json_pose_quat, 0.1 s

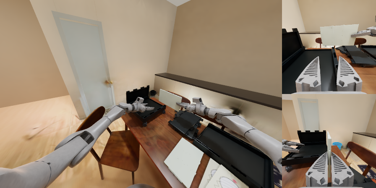R 722 -369 236, 84 48 -26, 49 -87 0, 12. L 739 -88 182, 59 -73 -34, -78 -63 0, 80. Base. Camera 39 24 669, 90 -1 -44, -1 -100 2
{"right": {"position": [0.722, -0.369, 0.236], "rotation": [0.155, -0.768, -0.204, -0.587], "gripper": 0.012}, "left": {"position": [0.739, -0.088, 0.182], "rotation": [0.247, 0.740, -0.353, 0.517], "gripper": 0.080}, "base": [0.000, 0.000, 0.000]}

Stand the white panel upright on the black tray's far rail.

{"right": {"gripper": 0.000}, "base": [0.007, -0.005, 0.020]}
